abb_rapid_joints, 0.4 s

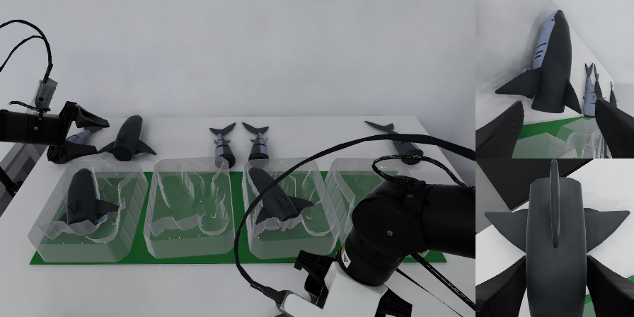R joints 44 88 -46 5 53 -110, 166 -121 52, -3 4 -100, 51 86 1, 51. L joints 24 132 -98 -65 66 27, 515 336 81, 50 -66 -56, 19 -54 82, 71. Camera 7 26 507, 72 -1 -70, -1 -100 0
T_ROB_R: MoveAbsJ [44.2,87.8,-45.8,5.3,53.3,-109.8], vmax, fine, tool0;
T_ROB_R: g_MoveTo 51.2;
T_ROB_L: MoveAbsJ [24.4,131.8,-98.5,-64.8,65.7,27.3], vmax, fine, tool0;
T_ROB_L: g_MoveTo 70.6;

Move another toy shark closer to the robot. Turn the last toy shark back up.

T_ROB_R: MoveAbsJ [44.2,88.7,-45.3,5.4,52.2,-110.2], vmax, fine, tool0;
T_ROB_R: g_MoveTo 37.0;
T_ROB_L: MoveAbsJ [24.4,131.3,-100.8,-61.4,66.3,26.1], vmax, fine, tool0;
T_ROB_L: g_MoveTo 72.0;
